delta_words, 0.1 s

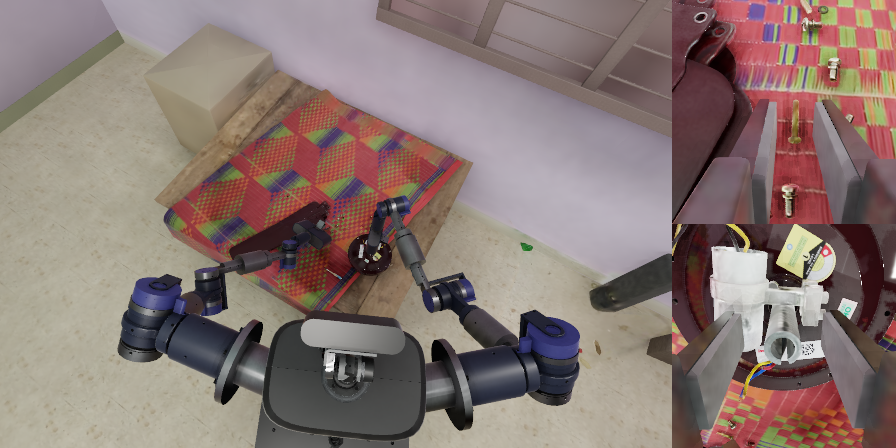R 178 1418 632, 0 100 0, -26 0 -97, 37. L -21 1518 765, 44 69 58, 79 1 -61, 17. Camera 1548, 2 89 46, 100 -2 0

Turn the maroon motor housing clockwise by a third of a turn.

R right 0 close 1 L right 0 open 6
